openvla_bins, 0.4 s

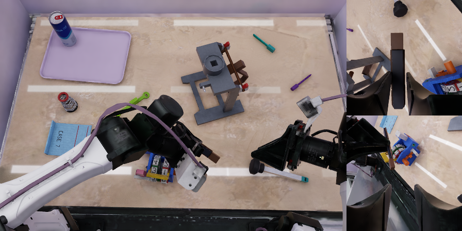R 205 81 694, -82 -26 51, 56 -16 81, 36. L 56 77 731, 76 31 58, -52 82 24, 21. Camera 907, -2 -37 -93

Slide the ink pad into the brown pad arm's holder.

108 140 131 121 95 117 105 128 128 128 128 128 128 1
